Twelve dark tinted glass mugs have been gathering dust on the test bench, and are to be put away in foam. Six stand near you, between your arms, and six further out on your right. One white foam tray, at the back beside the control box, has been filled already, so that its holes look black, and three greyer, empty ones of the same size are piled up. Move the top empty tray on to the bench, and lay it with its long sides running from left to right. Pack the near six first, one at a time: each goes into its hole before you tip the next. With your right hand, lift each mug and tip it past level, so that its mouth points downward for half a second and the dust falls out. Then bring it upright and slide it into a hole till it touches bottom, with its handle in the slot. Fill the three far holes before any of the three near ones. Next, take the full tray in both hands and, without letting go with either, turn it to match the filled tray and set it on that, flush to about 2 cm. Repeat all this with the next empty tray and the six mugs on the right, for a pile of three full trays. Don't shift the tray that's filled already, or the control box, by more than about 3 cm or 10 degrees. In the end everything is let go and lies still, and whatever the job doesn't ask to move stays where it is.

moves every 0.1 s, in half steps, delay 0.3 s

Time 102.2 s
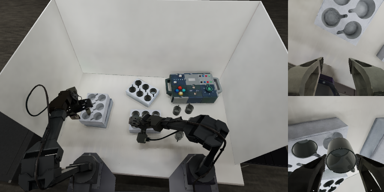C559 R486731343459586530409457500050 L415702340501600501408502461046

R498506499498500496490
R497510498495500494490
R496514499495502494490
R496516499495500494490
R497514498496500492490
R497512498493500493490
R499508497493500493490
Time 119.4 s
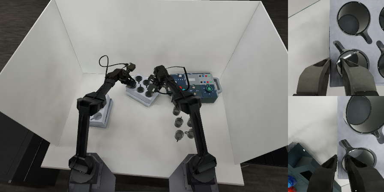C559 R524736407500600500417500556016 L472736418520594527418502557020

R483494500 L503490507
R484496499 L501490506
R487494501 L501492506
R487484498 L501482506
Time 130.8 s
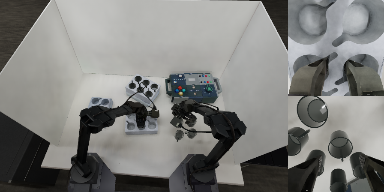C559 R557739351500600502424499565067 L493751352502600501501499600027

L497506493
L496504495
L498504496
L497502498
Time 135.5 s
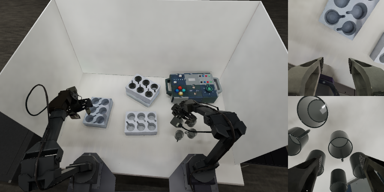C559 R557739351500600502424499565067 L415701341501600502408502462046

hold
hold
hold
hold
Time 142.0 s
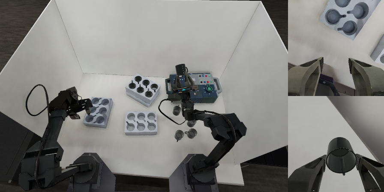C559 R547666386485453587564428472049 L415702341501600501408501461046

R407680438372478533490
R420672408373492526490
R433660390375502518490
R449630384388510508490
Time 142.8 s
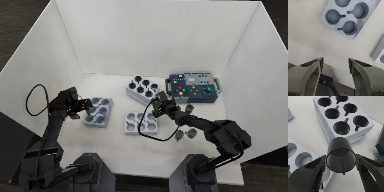C559 R518719367464567565586497551049 L415702341501600501408501461046

R486530488482498490490
R489518495492496494490
R493512495495496497490
R497508498
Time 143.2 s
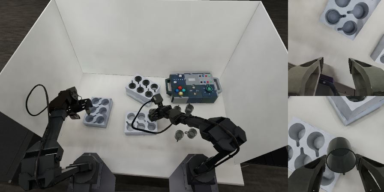C559 R515728358470585544589509545049 L415702341501600501408501461046

R498506496
R499504497
R498504499
R498504499
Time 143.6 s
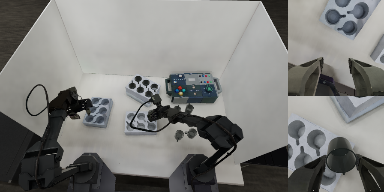C559 R514729358470586542589509545049 L415702341501600501408501461046

hold
hold
hold
hold
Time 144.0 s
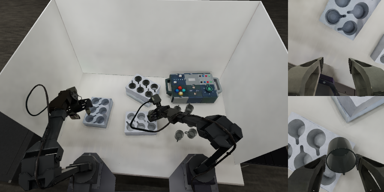C559 R514730357471586541589508546049 L415702341501600501408501461046

R500506500498502499490
R499514502494502498490
R497518501492502497490
R497520501492502497490
R500518500492502497490
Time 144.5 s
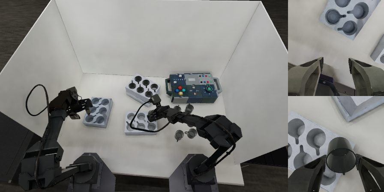C559 R514731357471587540589508545049 L415702341501600501408501461046

R500514500492502497490
R500510500491502496490
R502512497488502492490
R506510495487502491490
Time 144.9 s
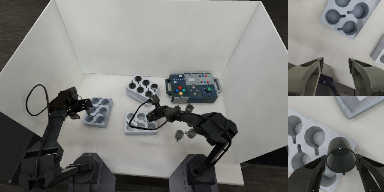C559 R513734358473589537589509545049 L415702341501600501408501461046

R507510490487502491490
R510510490486502493490
R507510490484500491490
R508510491484500489490
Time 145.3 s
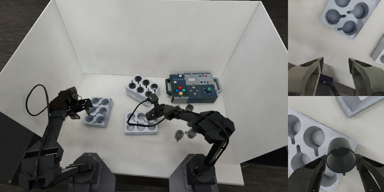C559 R513734358476592532589508544049 L415702341501600501408501461046

R510508492482502487490
R509508494482502487490
R505506496482502487490
R503506499482502487490
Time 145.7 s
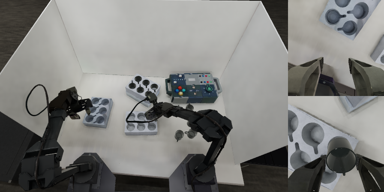C559 R513735357481595524590507544049 L415702341501600501408501461046

R502504501480502486490
R500506500480502486490
R498506503482502487490
R495510507485502490490
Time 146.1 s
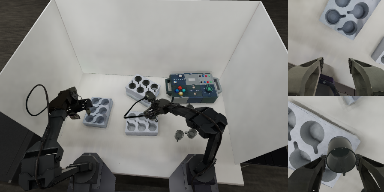C559 R514737357488598514590505543049 L415702341501600501408501461046

R494512508488502492490
R495514507493502495490
R498514506495500497490
R497514508
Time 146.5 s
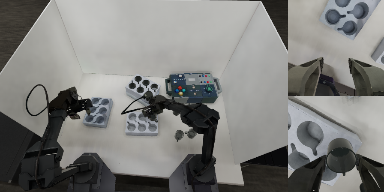C559 R513739358495600503590503542049 L415702341501600501408501461046

R497516508
R496514509
R493514510
R494506508
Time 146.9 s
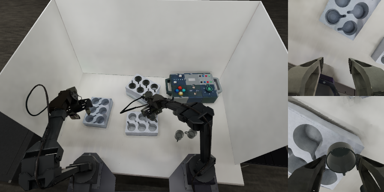C559 R512743359497600499591503542049 L415702341501600501408501461046

R497500505
R497498505
R498498503
R497498505
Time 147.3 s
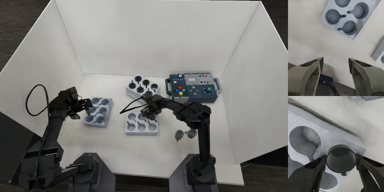C559 R512745360498600499591502542049 L415702341501600501408501461046

R497498505
R498498503
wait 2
R499498502502502501514
R499498502502502501509
R501498503502500501505
R505500503
R507500505
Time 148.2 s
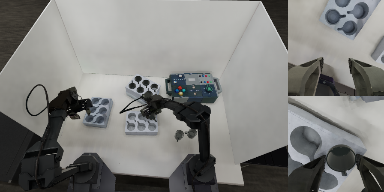C559 R511744360497600499591503542055 L415702341501600501408501461046

R507500505
R507494505500502500510
R507488505500502500510
R516474499501504498507
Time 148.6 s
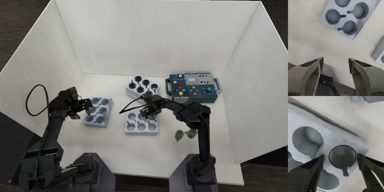C559 R511744360497600500591503542057 L415702341501600501408501461046

R523460494501506498500
R555462470501520498500
R586474445498534499500
R614484426499546497500
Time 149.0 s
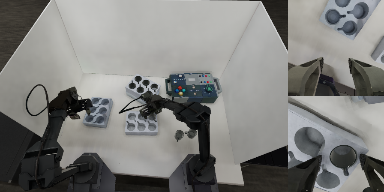C559 R510743360497600500591503542067 L415702341501600501408501461046

R631492413498554496500
R638496406498556496500
R641502401498558496500
R630506407498552496500
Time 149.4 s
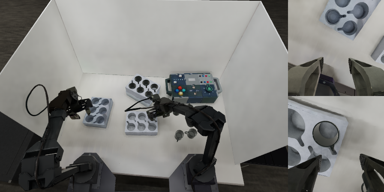C559 R524739351497600502597503522067 L415702341501600501408501461046

R617510411497548498500
R583510433497532498500
R553510452495520497500
R527508468495508497500
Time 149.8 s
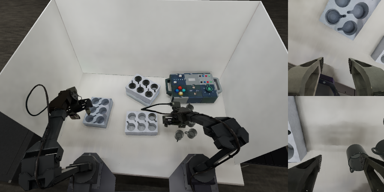C559 R546738337498600503599502489067 L415702341501600501408501461046

R517508475494504498500
R511506481494504498500
R510506482494504498500
R510506482494502498500
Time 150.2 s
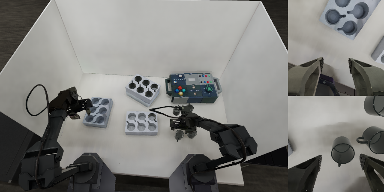C559 R553739332499600504598502478067 L415702341501600501408501461046

R510506482494502498500
R509506484
R507504490
R503502495
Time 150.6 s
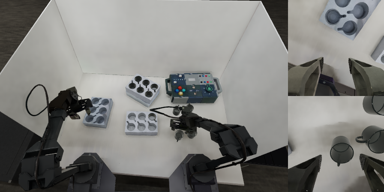C559 R554739331499600503597501478067 L415702341501600501408501461046

hold
hold
hold
R499506497
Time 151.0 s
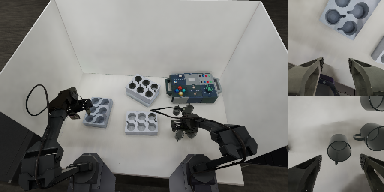C559 R555740330500600501597501477067 L415702341501600501408501461046

R498508496
R497524498
R495538497
R497544498
R498542499
R497528501
R498516499
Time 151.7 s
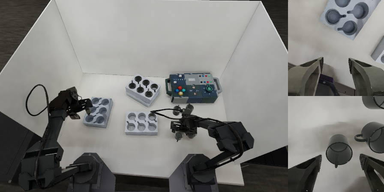C559 R555744329500600501597501476067 L415702341501600501408501461046

R498508499500500500490
R498504499500500500490
R498502499500500500494
hold
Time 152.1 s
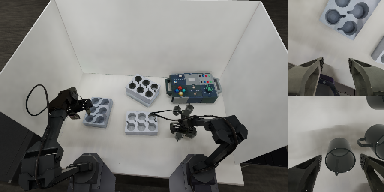C559 R555749329499600501597501476065 L415702341501600501408501461046

hold
hold
R498500499500498500479
R498500499500498500479
R498500499500498500487
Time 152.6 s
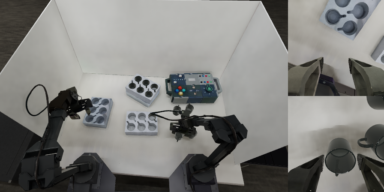C559 R555749329499600502597501476058 L415702341501600501408501461046

R500500500500500500487
R500500500500500500487
R500492500
R500484500
R499452502
R498424503
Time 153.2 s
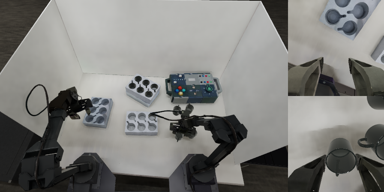C559 R555749329499600502597501476050 L415702341501600501408501461046

R496414512506498502490
R493414527515498503490
R480432574539496510490
R470448613562492516490
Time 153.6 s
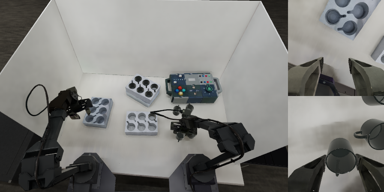C559 R555741328500600500597500476050 L415702341501600501408501461046

R461440651586490520490
R459426669601488523490
R459402661606488522490
R465386649607492521490
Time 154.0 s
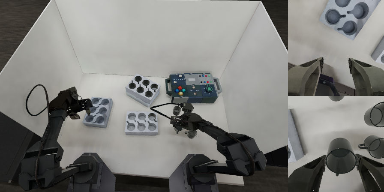C559 R551731340493597525597512481050 L415702341501600501408501461046

R474368625607496518490
R484354608608500516490
R489340580608500516490
R492330558609500515490
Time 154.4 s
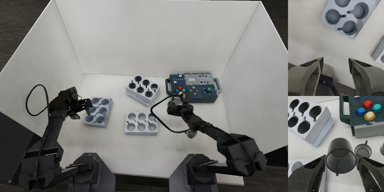C559 R543711369477555581595531506050 L415702341501600501408501461046

R499328526609502515490
R505330503609504515490
R509350487596506516490
R511372476583506514490
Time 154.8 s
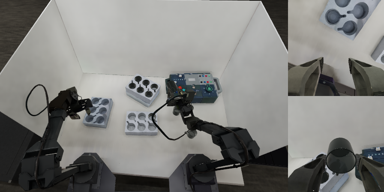C559 R541687379475501597593530524050 L415702341501600501408501461046

R509416480553504508490
R505450489531502504490
R504476498513502502490
R503484502509502501490
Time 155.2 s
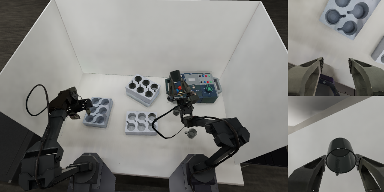C559 R542665376479450584591521535050 L415702341501600501408501461046

R504488505
R504488505
R502488504
R503492502
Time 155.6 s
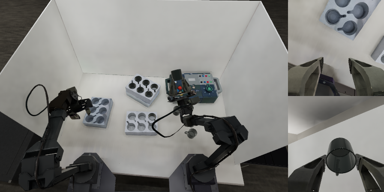C559 R543662374480443580591519537050 L415702341501600501408501461046

R503494502
R503496502
R503498502
hold
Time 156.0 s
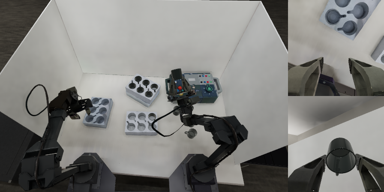C559 R543661375480442579591519537050 L415702341501600501408501461046

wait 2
R492506504494500498490
R485516507489498495490
R449552518465490483490
R411584526447482475490
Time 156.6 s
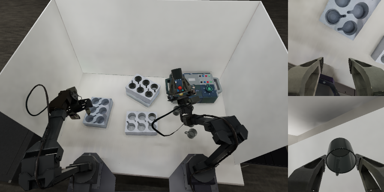C559 R543660375481442579591518536050 L415702341501600501408501461046

R377626517424474462490
R361652504414470452490
R368662477413468442490
R377664456414466438490
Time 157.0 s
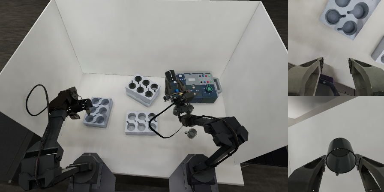C559 R534672379471465589591517537050 L415702341501600501408501461046

R400656431417464433490
R414648414420462430490
R440626407430464437490
R456604409438466442490
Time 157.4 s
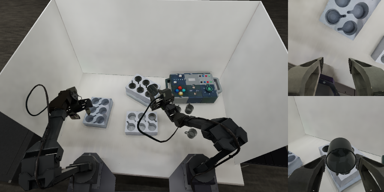C559 R511701376453528584588507547050 L415702341501600501408501461046

R472570435455476459490
R476548457469486474490
R480530479480494486490
R482522487487498491490
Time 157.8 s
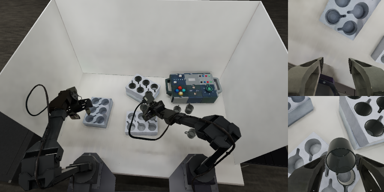C559 R501723362458575552577498564050 L415702341501600501408501461046

R486510493492498497490
R487502494
R490498498
R492496497
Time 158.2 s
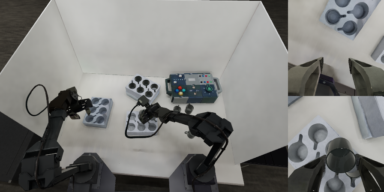C559 R499730358465585540574499567050 L415702341501600501408501461046

R491496499
R491496499
R494496498
R495496497
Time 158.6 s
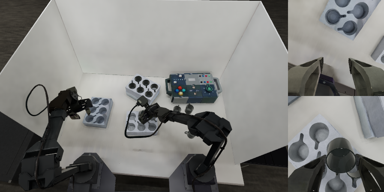C559 R499730358465585539573500568050 L415702341501600501408501461046

hold
hold
hold
hold
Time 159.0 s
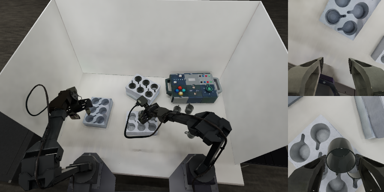C559 R498730358464585539573500568050 L415702341501600501408501461046

hold
R501506503499500497490
R501514506496500495490
R499520504495498494490
R497526501492498494490
R500522500492500494490
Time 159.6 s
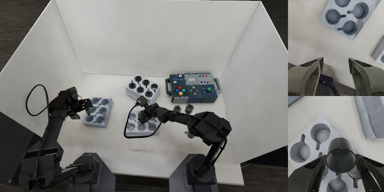C559 R498730358465585538573500568050 L415702341501600501408501461046

R500520500493500493490
R503516499491500492490
R503512499491500492490
R505510496490500490490
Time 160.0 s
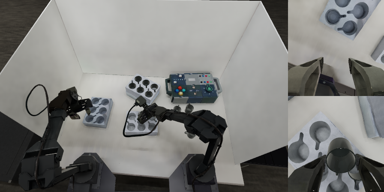C559 R497733358467588535573500568050 L415702341501600501408501461046

R505510496490500490490
R505508496488500489490
R504508498486500488490
R505508496485500487490
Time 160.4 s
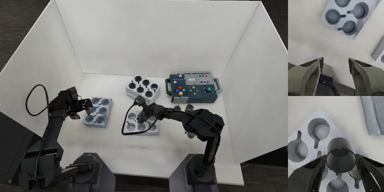C559 R497734358471591530573500568050 L415702341501600501408501461046

R505510496485500487490
R505510496483500486490
R505510496481500485490
R504512498481500485490
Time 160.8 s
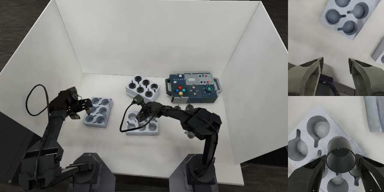C559 R497735358477594524573501568050 L415702341501600501408501461046

R502514497480500484490
R502516497480500484490
R504516498480500484490
R503520499483500486490
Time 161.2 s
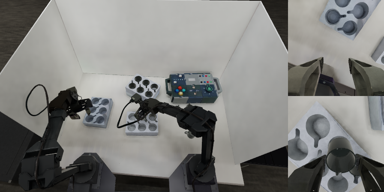C559 R497735358484598515573501569050 L415702341501600501408501461046

R501522503486500488490
R499524504491500492490
R498522506493500495490
R498520506
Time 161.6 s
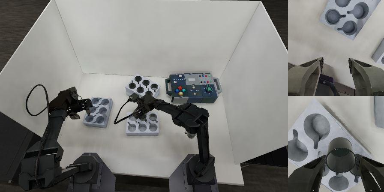C559 R496737358493600505573502569050 L415702341501600501408501461046

R497520508
R494522508
R493522510
R495514507
